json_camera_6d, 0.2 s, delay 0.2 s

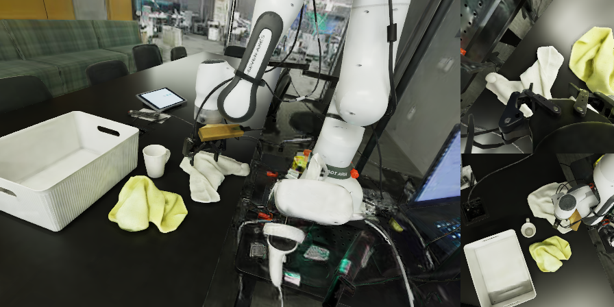R -94 34 806, -14 84 52, -87 15 -47, 88. Camera 575, 14 -84 -53
{"arm": {"position": [-0.094, 0.034, 0.806], "rotation": [0.475, 0.516, -0.713, -0.869, 0.149, -0.472], "gripper": 0.088}}

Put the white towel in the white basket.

{"arm": {"position": [-0.103, 0.043, 0.816], "rotation": [0.456, 0.529, -0.716, -0.879, 0.142, -0.455], "gripper": 0.088}}
